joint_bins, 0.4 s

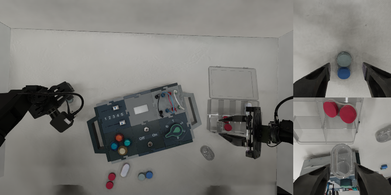R joints -17 17 31 40 59 49, 333 -265 105, 0 58 -82, -100 2 2, 39. L joints 1 32 12 0 47 145, 423 312 44, -1 1 -100, -59 81 2, 49. Camera 420 9 631, 3 -2 -100, 1 -100 2

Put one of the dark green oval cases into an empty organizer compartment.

128 128 128 128 128 128 100 128 128 128 128 127 128 184
